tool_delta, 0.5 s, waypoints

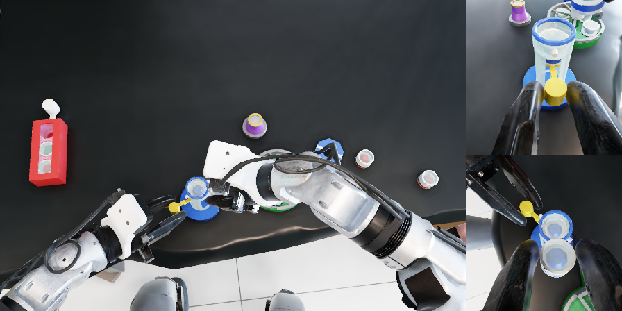R -25 603 174, -67 73 15, 24 2 97, 27. L -94 660 155, 73 42 53, 59 -1 -81, 16. Camera 723, 0 94 35, 100 0 0

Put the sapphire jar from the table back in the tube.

R507502504499500500473 L500500500500500500484
